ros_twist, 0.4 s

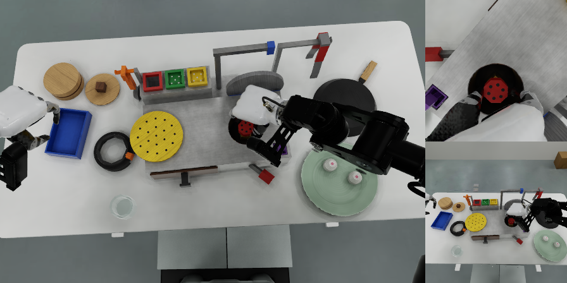R 428 -70 64, -10 11 -99, 69 73 1, 35, tips 0 121 194, 1 175 211, -15 120 159, -37 126 155, -58 132 150. L 395 327 211, 1 -16 -99, 87 -48 9, 26, tips 6 105 200, 7 166 213, 18 115 159, 40 119 155, 62 123 151. Camera 146 -8 861, 30 2 -95, -5 -100 -4

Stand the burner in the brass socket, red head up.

right_twist: {linear: {x: -0.001, y: -0.001, z: 0.001}, angular: {x: -0.01, y: -0.01, z: -0.01}}
right_gripper: {position: 0.054}
right_thumb: {thumb_x: 0.000, thumb_y: -0.010, thumb_z: 0.003}
right_index: {index_x: 0.003, index_y: 0.013, index_z: -0.002}
right_middle: {middle_x: 0.000, middle_y: 0.000, middle_z: 0.000}
right_ring: {ring_x: 0.000, ring_y: 0.000, ring_z: 0.000}
right_little: {little_x: 0.000, little_y: 0.000, little_z: 0.000}
left_twist: {linear: {x: 0.000, y: 0.000, z: 0.000}, angular: {x: 0.00, y: 0.00, z: 0.00}}
left_gripper: {position: 0.032}
left_thumb: {thumb_x: 0.000, thumb_y: 0.000, thumb_z: 0.000}
left_index: {index_x: 0.000, index_y: 0.000, index_z: 0.000}
left_middle: {middle_x: 0.000, middle_y: 0.000, middle_z: 0.000}
left_ring: {ring_x: 0.000, ring_y: 0.000, ring_z: 0.000}
left_little: {little_x: 0.000, little_y: 0.000, little_z: 0.000}
